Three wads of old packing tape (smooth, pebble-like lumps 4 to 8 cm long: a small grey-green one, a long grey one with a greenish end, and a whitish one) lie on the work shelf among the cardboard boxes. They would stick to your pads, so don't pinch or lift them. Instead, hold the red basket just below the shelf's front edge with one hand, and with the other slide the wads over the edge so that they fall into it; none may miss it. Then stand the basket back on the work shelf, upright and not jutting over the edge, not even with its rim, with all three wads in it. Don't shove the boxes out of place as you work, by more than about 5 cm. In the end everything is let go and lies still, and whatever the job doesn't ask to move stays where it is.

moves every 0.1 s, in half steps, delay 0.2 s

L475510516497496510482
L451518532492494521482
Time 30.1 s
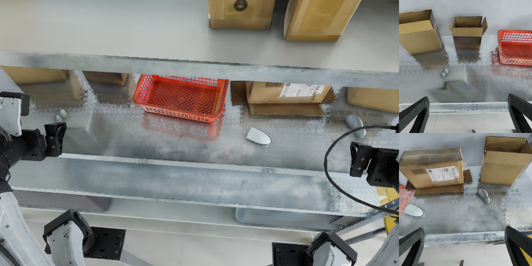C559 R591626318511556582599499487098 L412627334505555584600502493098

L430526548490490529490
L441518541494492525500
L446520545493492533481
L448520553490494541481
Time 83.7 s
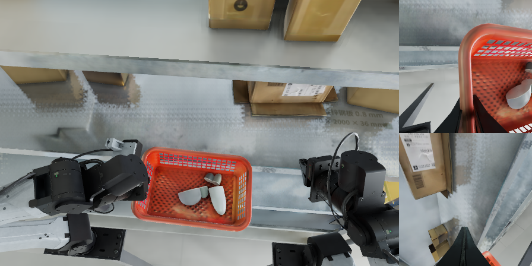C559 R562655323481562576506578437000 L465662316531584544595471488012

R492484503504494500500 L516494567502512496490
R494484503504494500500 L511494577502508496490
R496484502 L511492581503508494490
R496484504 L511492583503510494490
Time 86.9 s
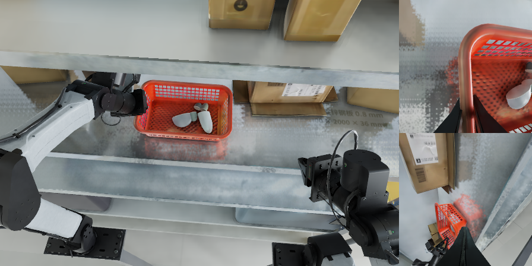C559 R561653323478561576509579439000 L458668374531583547595470490012

L495514490496502504490
L493512491497500506490
L493510491497500506490
L493508493497500506490
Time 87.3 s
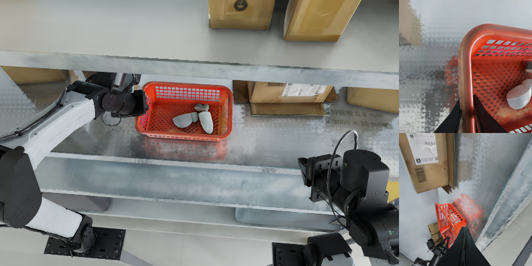C559 R561653323478561576509579439000 L459669374532583546595469490012

L491508493497500506490
L492506495497500506490
L492506495499500506490
L494504497
L494504499
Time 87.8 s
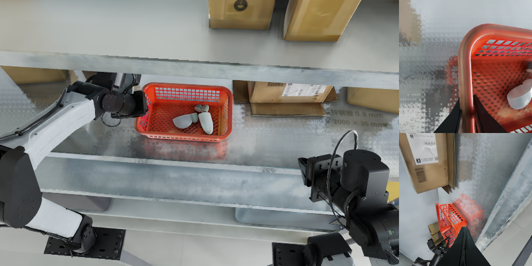C559 R561653323478561576509579439000 L458670374532584545595469491012

L494504499
L494502501
L494502501
L494502501
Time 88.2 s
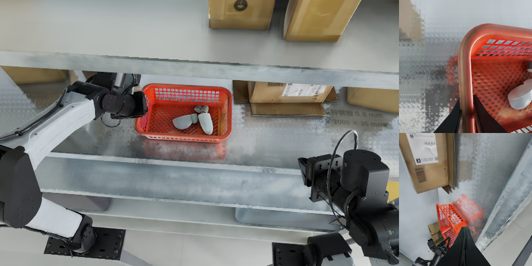C559 R561653323478561576509579439000 L458670373531584544595470491012

hold
hold
R500500500500500500514 L498500500500500502528
R500500500500500500512 L498500500500500502528
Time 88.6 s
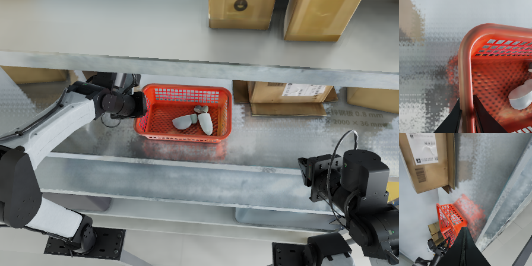C559 R561653323478561576509579439000 L458670373531584544595470491012

R500500500500500500509 L504498500500498496521
L523482510503498484500
L527476514504500480500
L525476514504500482500
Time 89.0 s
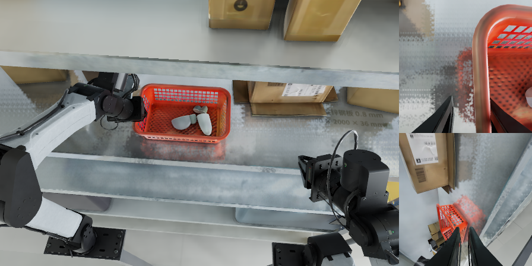C559 R561653323478561576509579439012 L454673372523588543597479491038

R500500500500500500512 L523480510503500484505
R500500500500500500512 L519484506501500488505
R500500500500500500519 L503462488505498492506
R500500500500500500513 L491442471507498493500
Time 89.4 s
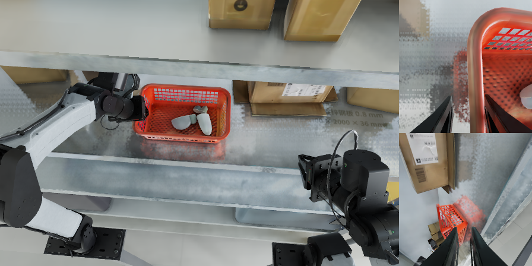C559 R561653323478561576509579439020 L455673372526587542597476491042

R500500500500500500507 L489438467508498495500
R500500500500500500514 L484428457510498495500
R500500500500500500513 L482434451510496497500
R500500500500500500507 L476442436510496501500
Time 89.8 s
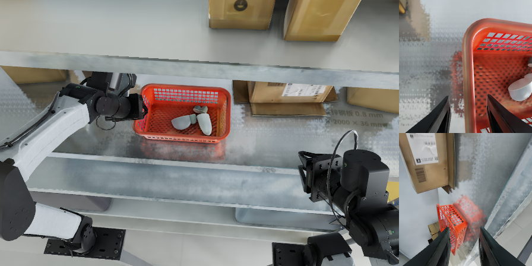C559 R561653323478561576509579439039 L455666369528584546596473491046

L473448424512496503500
L473464418509498507500
L481484439505498508500
L484488455503498506500
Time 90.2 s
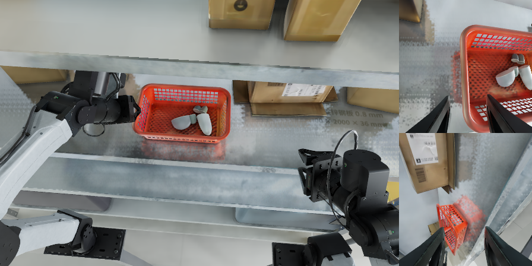C559 R561653323478561576509579439049 L452655361529579554596472490046

L487488463503498506500
L489482465504500504500
L491478467506500503500
L489482471506500501500
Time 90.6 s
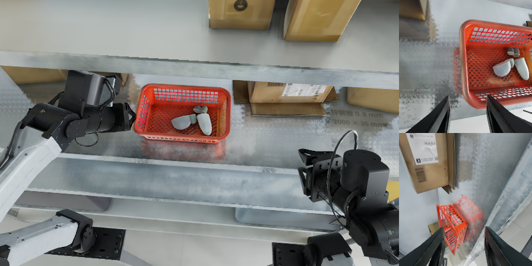C559 R561653323478561576509579439049 L451651354528578556596474488046

L492488475
L492490479504500502500
L494492478
L492490481504500504500
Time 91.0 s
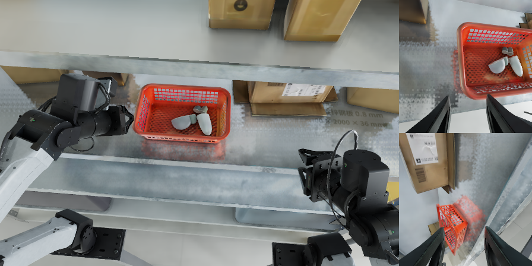C559 R561653323478561576509579439049 L451648351529575559596474486046

L492490481
L493494487
L493496491
L493498493
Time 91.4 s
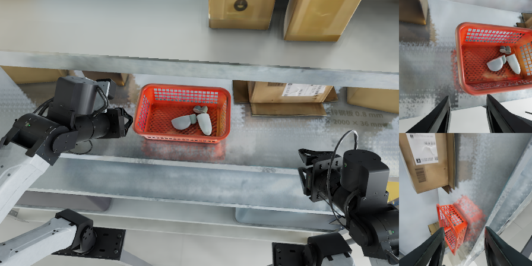C559 R561653323478561576509579439049 L451646349529575560596475485046

L494496495
L495496494
L495496494
L495496494
L496498496
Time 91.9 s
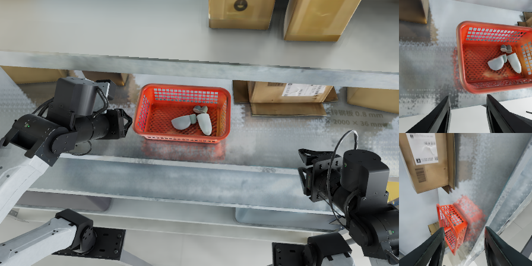C559 R561653323478561576509579439049 L450646348528575560596476485046

hold
hold
hold
hold
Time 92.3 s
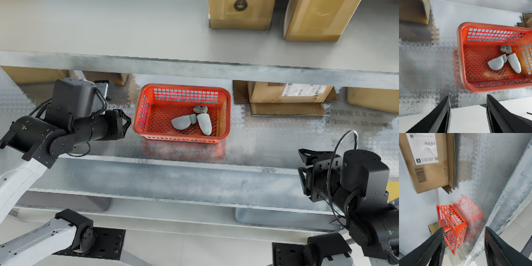C559 R561653323478561576509579439049 L450646348528574561596476486046

hold
hold
hold
hold
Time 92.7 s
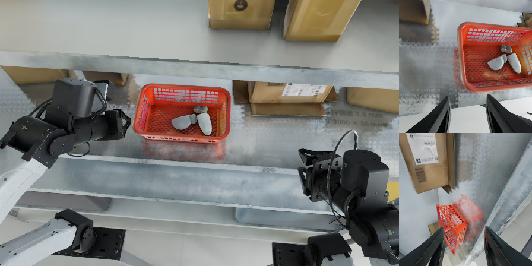C559 R561653323478561576509579439049 L450646348528574561596476486046

hold
hold
hold
hold
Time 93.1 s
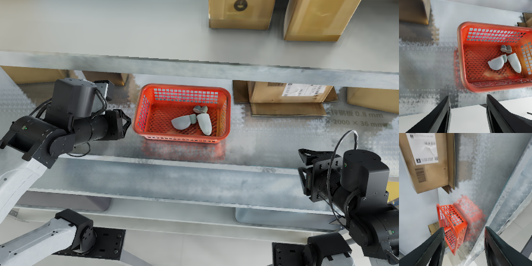C559 R561653323478561576509579439049 L450646348528575561596476486046

hold
hold
hold
hold
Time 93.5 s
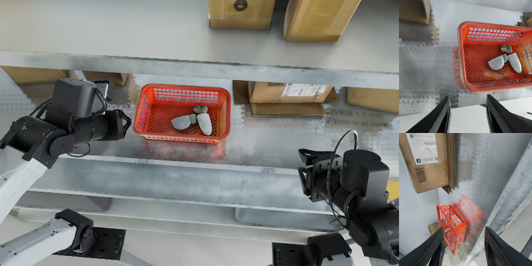C559 R561653323478561576509579439049 L450646348527575561596476486046

done
